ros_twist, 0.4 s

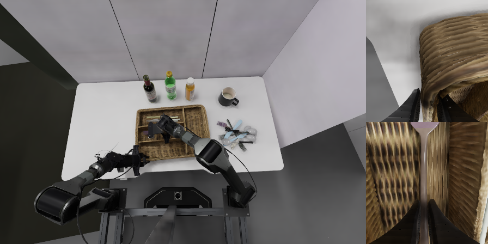R 333 42 32, 12 6 -99, 99 3 12, 7. L 175 140 68, 15 -52 -84, 99 7 13, 17. Camera 29 -39 1012, 35 -1 -94, -2 -100 1

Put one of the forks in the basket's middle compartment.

right_twist: {linear: {x: 0.000, y: -0.001, z: 0.000}, angular: {x: 0.00, y: 0.00, z: 0.00}}
right_gripper: {position: 0.000}
left_twist: {linear: {x: 0.000, y: 0.000, z: 0.000}, angular: {x: 0.00, y: 0.00, z: 0.00}}
left_gripper: {position: 0.008}
